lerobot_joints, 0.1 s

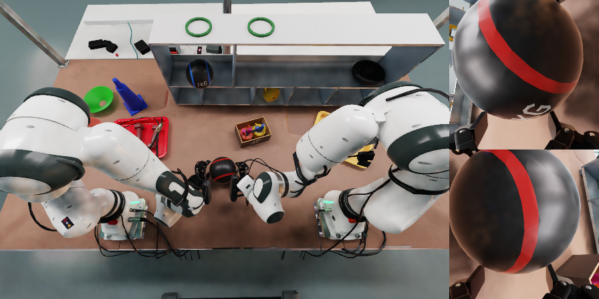R joints 38 28 43 -141 -112 124 81, 170 -34 50, 66 34 -66, 72 -6 69, 78. L joints -47 22 -36 -156 125 114 -93, 183 108 55, 72 -45 -53, -59 -1 -81, 78. Camera -46 20 935, 35 1 -94, 0 -100 -1
{"right_j1.pos": 37.8, "right_j2.pos": 27.8, "right_j3.pos": 43.2, "right_j4.pos": -141.0, "right_j5.pos": -112.0, "right_j6.pos": 123.8, "right_j7.pos": 81.4, "right_grip.pos": 89, "left_j1.pos": -47.4, "left_j2.pos": 22.1, "left_j3.pos": -35.5, "left_j4.pos": -155.6, "left_j5.pos": 124.7, "left_j6.pos": 114.1, "left_j7.pos": -93.5, "left_grip.pos": 89}

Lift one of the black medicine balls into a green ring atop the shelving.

{"right_j1.pos": 37.7, "right_j2.pos": 27.2, "right_j3.pos": 43.4, "right_j4.pos": -141.3, "right_j5.pos": -111.7, "right_j6.pos": 123.9, "right_j7.pos": 81.1, "right_grip.pos": 88, "left_j1.pos": -47.4, "left_j2.pos": 22.0, "left_j3.pos": -35.7, "left_j4.pos": -155.6, "left_j5.pos": 124.5, "left_j6.pos": 114.2, "left_j7.pos": -93.5, "left_grip.pos": 89}
